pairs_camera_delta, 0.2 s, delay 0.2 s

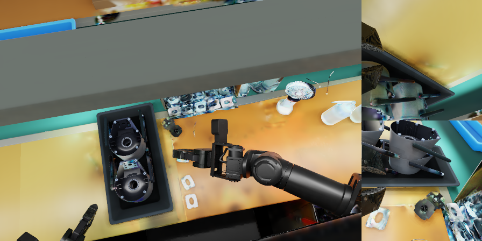R -14 112 897, -67 -4 74, 74 4 67, 23. L -295 304 860, 21 -44 87, 41 -77 -49, 24. Camera 991, 0 -33 -95

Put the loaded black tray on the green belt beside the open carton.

R: position x=+3 y=-1 z=+2 rotation rx=+0.0 ry=+0.5 rz=+0.0 grip=+1 | L: position x=+40 y=+51 z=-13 rotation rx=-2.3 ry=-1.6 rz=-12.7 grip=+1
